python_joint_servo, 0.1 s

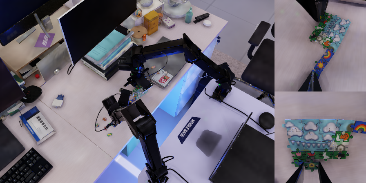R joints 33 138 117 -68 0 -135, 388 -38 20, -1 0 -100, 19 98 0, 19. L joints -17 110 51 6 37 43, 357 81 13, 25 -73 -64, -95 -32 -1, 0. Camera -120 610 1219, 33 -43 -84, -79 -61 0
right.servo_j([0.576, 2.401, 2.045, -1.194, -0.003, -2.350])
right.gripper.move(0.019)
left.servo_j([-0.295, 1.912, 0.890, 0.103, 0.654, 0.746])
left.gripper.move(0.000)

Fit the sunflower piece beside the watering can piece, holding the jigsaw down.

right.servo_j([0.576, 2.398, 2.036, -1.181, -0.003, -2.349])
right.gripper.move(0.016)
